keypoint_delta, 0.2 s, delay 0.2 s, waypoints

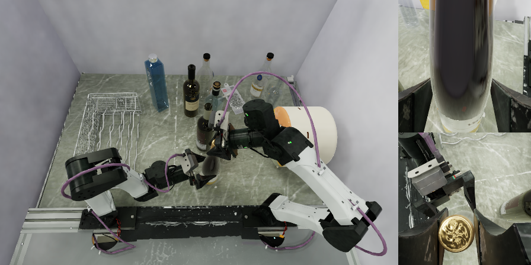R 58 646 341, -87 48 13, 14 -2 99, 29. L 68 796 343, 94 -6 35, 35 0 -94, 68. Camera 931, 3 85 52, 100 -4 0

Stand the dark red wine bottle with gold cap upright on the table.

R505524497516521522509525465 L493522496484530539513530462
